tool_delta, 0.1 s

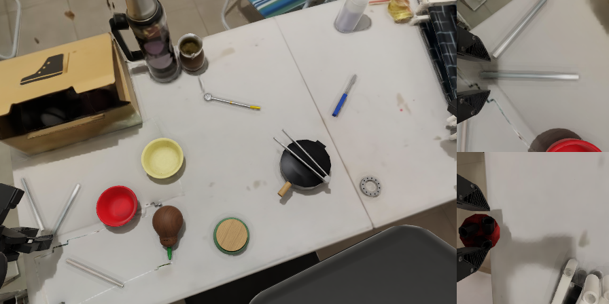R 654 793 206, 31 92 -23, 88 -19 43, 48. L -471 808 41, 5 99 15, 95 0 -33, 41. Camera 862, 0 95 31, 100 0 0

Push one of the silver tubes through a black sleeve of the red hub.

R500502492500501500455 L500500500500500500499
